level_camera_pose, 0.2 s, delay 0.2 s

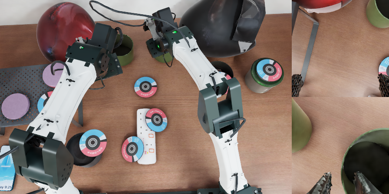R 28 808 518, -25 86 45, 88 1 47, 24. L -167 719 361, -18 93 33, 92 5 38, 91. Camera 909, -1 93 36, 100 1 0
R507702379475586545588501547024 L458680340482593533592505538091

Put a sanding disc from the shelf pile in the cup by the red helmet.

R509694363463584539576502565074 L431673324499599510599500512091
